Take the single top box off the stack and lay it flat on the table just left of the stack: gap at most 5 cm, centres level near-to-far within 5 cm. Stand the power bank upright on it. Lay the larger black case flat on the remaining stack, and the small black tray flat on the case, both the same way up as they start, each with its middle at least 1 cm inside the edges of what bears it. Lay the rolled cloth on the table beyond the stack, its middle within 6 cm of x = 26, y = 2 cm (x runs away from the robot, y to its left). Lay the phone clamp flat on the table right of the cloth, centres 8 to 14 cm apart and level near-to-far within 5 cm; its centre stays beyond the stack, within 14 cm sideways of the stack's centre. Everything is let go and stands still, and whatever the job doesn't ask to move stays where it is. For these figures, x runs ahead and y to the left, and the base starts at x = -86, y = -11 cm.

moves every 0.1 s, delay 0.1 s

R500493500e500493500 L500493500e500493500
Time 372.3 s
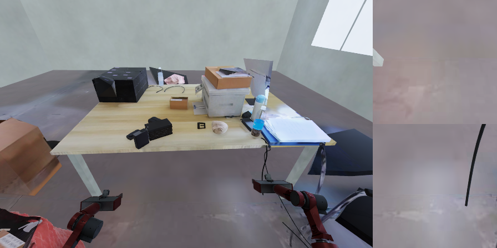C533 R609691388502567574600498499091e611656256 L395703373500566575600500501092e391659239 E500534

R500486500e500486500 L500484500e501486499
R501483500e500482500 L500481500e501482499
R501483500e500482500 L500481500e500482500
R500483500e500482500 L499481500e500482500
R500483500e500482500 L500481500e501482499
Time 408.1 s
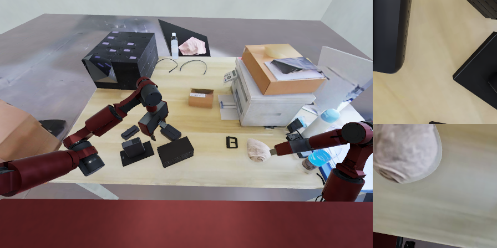C551 R605650330494594533598500518092e623646265 L466659363502600499448500414092e408613315 E500552

L526505528501511501500
L518504520500506501500
L512501512500503501500e522491500
L506500506e514498498
L503499501
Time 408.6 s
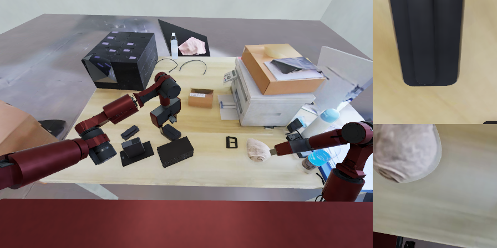C551 R605650330494594533598500517092e623646265 L477662374500600499434499425092e421602320 E500552

hold
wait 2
L500508500500498500500
L499516500500497499500
L499524500500497499500
L499530501500497500500
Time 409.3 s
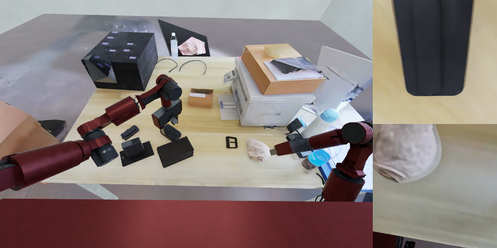C551 R605650330494594533598500517092e623646265 L477667374501600500436500423092e422604318 E500552

L500528500
L500525499
L500518500e506508493
L500512500e506507494
L501505499500500500460
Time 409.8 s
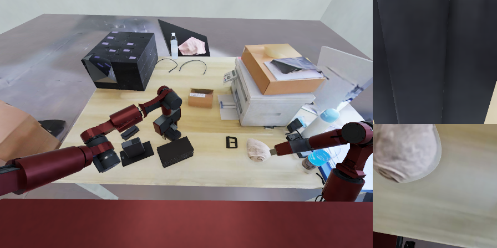C551 R605650330494594533598500517092e623646265 L476679375500600500438500422092e423608316 E500552

L500501499500500500460
L500500500500500500460
L500500500500500500460
L500500500500500500460
L500499500
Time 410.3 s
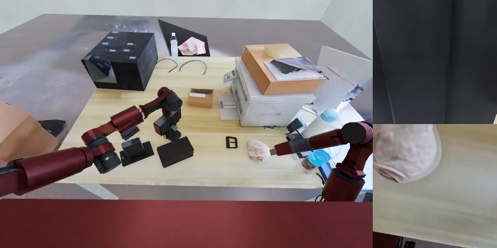C551 R605650330494594533598500517092e623646265 L476680374500600500438500422072e424608315 E500552

hold
L500491500
L500483500
L500482500
L500485500
L500491500
L500497500
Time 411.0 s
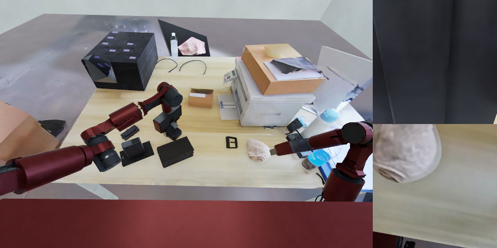C551 R605650330494594533598500517092e623646265 L477673374500600499437500422072e424607316 E500552

hold
hold
L500491500500498500490
L500481500500497500490
L501465497500491500490
L502453494500485500490
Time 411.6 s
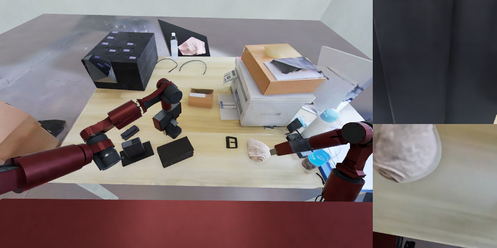C551 R605650330494594533598500517092e623646265 L477664373500600499444499417072e425606317 E500552

L504453487500474500490
L506458480500465500490
L509472469500464500490
L511484460500464500490
L513500452500466500490
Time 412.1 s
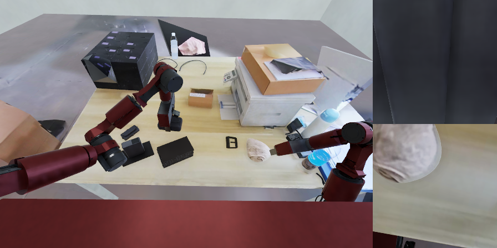C551 R605650330494594533598500517092e623646265 L479646363500600500497500400072e429608314 E500552

L513512450500468500490
L510526458499477500490
L509533469499486499490
L505528484499492500490
L502522493500496500490
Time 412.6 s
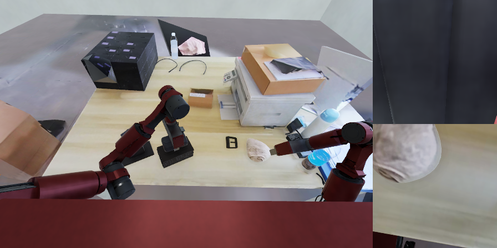C551 R605650330494594533598500517092e623646265 L484656342500600499540499408072e437624298 E500552

L500515498
L500512499
L500506500500500500520
L500501500500500500520
L500500500500501500514
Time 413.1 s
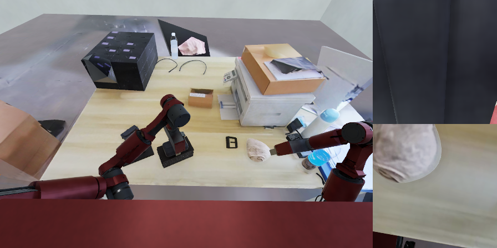C551 R605650330494594533598500517092e623646265 L485662341500600500543500410092e436627295 E500552

hold
hold
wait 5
L500489500
L500479500
L489467506500499500500
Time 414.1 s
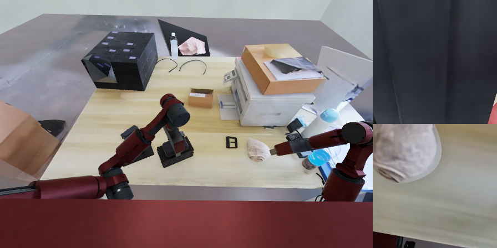C551 R605650330494594533598500517092e623646265 L484660341500600500542500409092e436627296 E500552

L478459512500498500500
L459476522500494500488
L443495530500490500488
L437505533500488500500
L436510533500486500500
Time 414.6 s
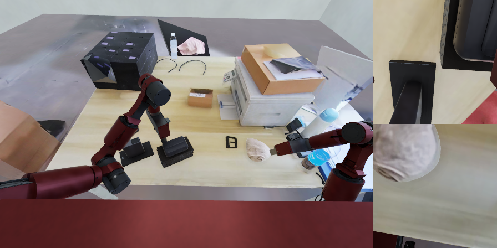C551 R605650330494594533598500517092e623646265 L465649352500600499551499414080e428623303 E500552

L436513532500485500500
L437513532500486501500
L438515532500488501500
L439517531500489500500
L450519525500493500500
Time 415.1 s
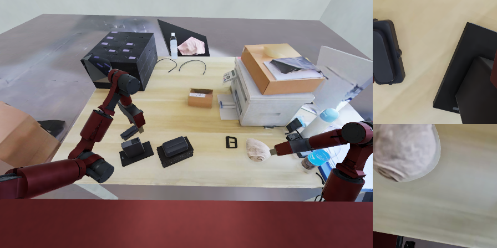C551 R605650330494594533598500517092e623646265 L432656369500600499571499429080e409623307 E500552

L461520520500497500500
L476519512
L489516505
L496508502
L499502500
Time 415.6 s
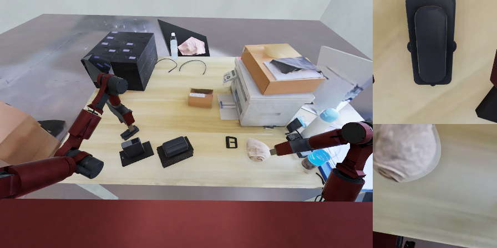C551 R605650330494594533598500517092e623646265 L417665377500600499574499433080e398622307 E500552

hold
hold
L499510500500499500500
L498520500
L498527499
L498531499
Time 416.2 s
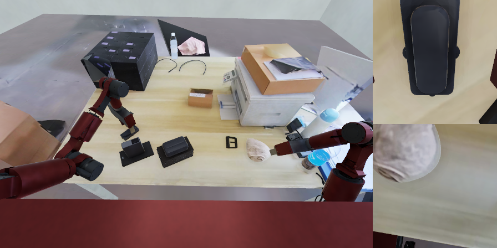C551 R605650330494594533598500517092e623646265 L417671377501600500575499433080e398624306 E500552

L499524499
L500515499
L500507499500499500460
L500501500500499500460
L500500500500500500460
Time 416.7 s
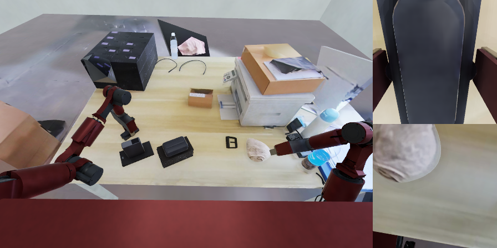C551 R605650330494594533598500517092e623646265 L416680376501600499575499434056e398626303 E500552

L500500500500500500460
L500500500500500500460
hold
L500499500
L500490500
L500483500
L500483500
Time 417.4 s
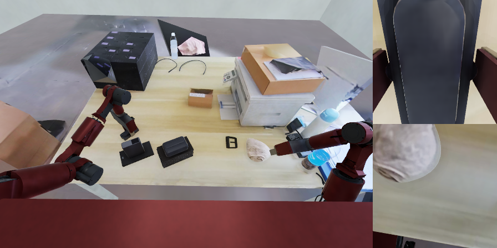C551 R605650330494594533598500517092e623646265 L416678376500600499575499434055e398626303 E500552

L500485500
L500491500
L500497500
hold
hold
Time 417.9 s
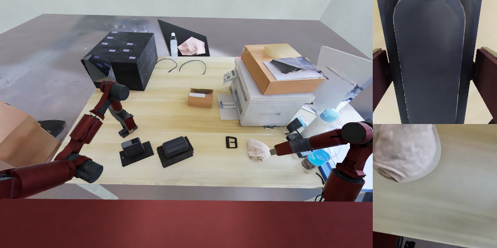C551 R605650330494594533598500517092e623646265 L416673376500600499575499434055e398624305 E500552

L500492500
L500483500
L505468498500501500490
L510455496500503500490
L523452490501506500490
L534452484501508500490
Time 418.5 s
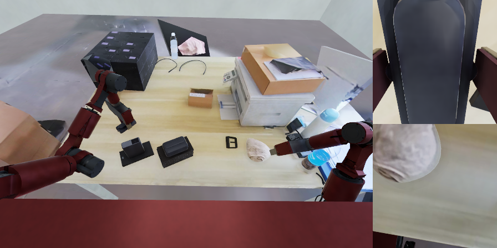C551 R605650330494594533598500518092e623646266 L421655374500600500572500431055e402621308 E500552

L546466478500511500490
L554478474500513500490
L558490472500513500490
L559497471500512500490
L559500470500510500490
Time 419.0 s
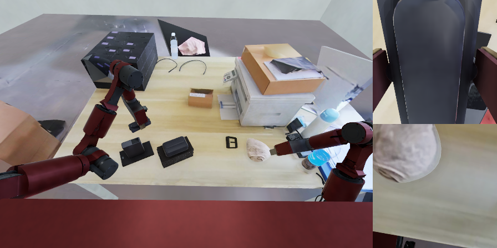C551 R605650330494594533598500517092e623646265 L446644362500600500557500418055e417619309 E500552

L558500471500509500490
L558502471500509499490
L555504473500507499490
L547508476500504500490
L539510481500502500490
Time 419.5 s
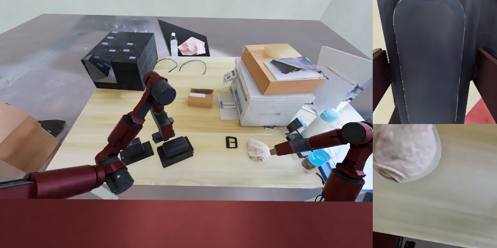C551 R605650330494594533598500517092e623646265 L476645347500600500544500410055e435621302 E500552

L523512488
L510514494
L504512498
L501510499
L500505500500501500518
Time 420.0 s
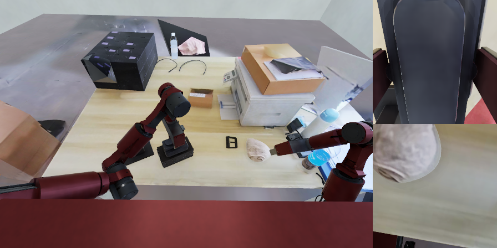C551 R605650330494594533598500517092e623646265 L485652342501600500543500410055e440623297 E500552

L500501500500501500518
L500500500500500500513
hold
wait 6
R496502507500499501500 L500491500
R491504514 L500483500
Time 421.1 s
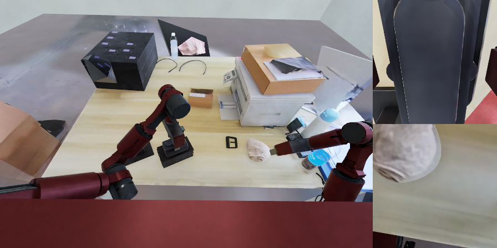C551 R605650331494594533598500517092e623646266 L484652342500600500542500409073e439623297 E500552

R484508525498496507500 L489473501
R478511533496492514500 L479466501
R478510534496493514500 L460475502502500496519
R481509531497494511500 L444488502503500493519
R486506522499496506500 L437497501503500492500
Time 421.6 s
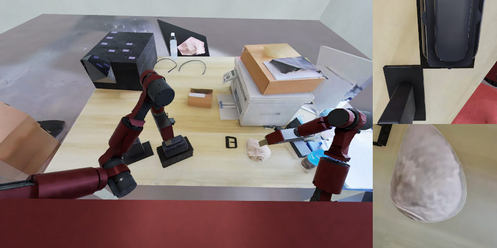C551 R596655345475593527595518526092e618644272 L472639343505600502542500409090e435622300 E500552

R491504514 L437503501504500492500
R496502507 L436505502504499492500
L438505502503499493500
L439506501502499495500e444512492
L441506501502500496500e443509491
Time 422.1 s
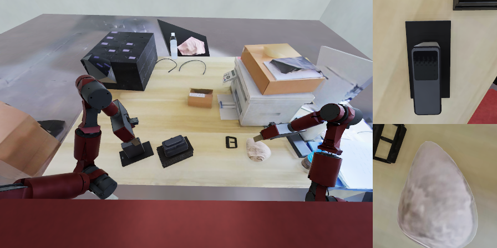C551 R593656350471592526593522528092e616643276 L439640344519598508542500409092e411632296 E500552

L448505501502500498500
L458503501501499498500
L473502501
L484502500
L492501500
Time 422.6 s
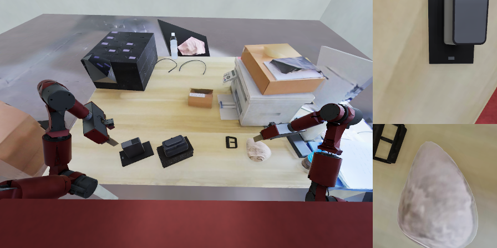C551 R593656351471592526593522528092e616643276 L417642344523597511542500409092e391635293 E500552

L498500500e494499500
hold
hold
hold
hold
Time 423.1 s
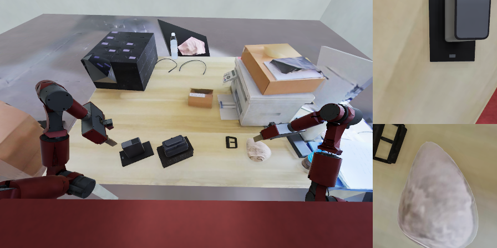C551 R593656350471592526593522528092e616644275 L416643344524597510542500409092e390635292 E500552

R498508500500499501500
R495517501500497501500
R493525500
R492529499499499501500
R493529498
R494527497
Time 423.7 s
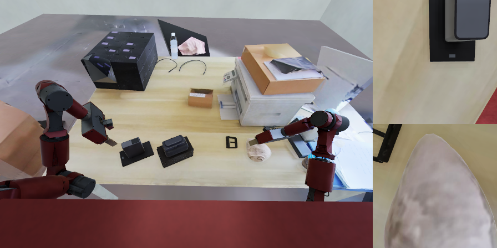C551 R590667351469592525592523531092e615646270 L416643344524597510542500409092e390635292 E500552

R495520498
R496513498
R499506499500500500460
R500501499500500500460
R500500500500500500460
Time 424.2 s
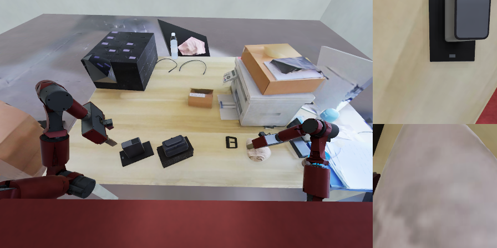C551 R588675350468592525592523531072e613648265 L416643344524597510542500409092e390635292 E500552

R500500500500500500460
R500500500500500500460
R500499500
hold
R500491500
R500483500
R500481501
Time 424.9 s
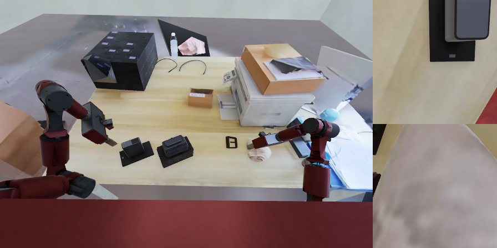C551 R588673350468592524592523532071e613648266 L416643344524597510542500409092e390635292 E500552

R500484500
R500491500
R500498500
hold
hold
